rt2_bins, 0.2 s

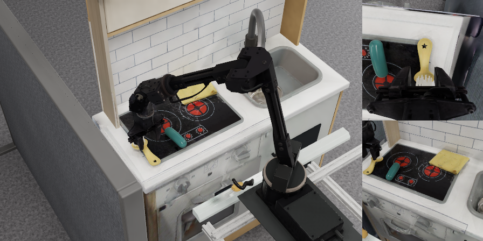R 269 194 122, 2 -1 -100, -12 99 -1, 35. Camera -501 575 1108, 58 -36 -73, -53 -85 0

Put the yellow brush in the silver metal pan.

0 128 128 126 128 128 128 74
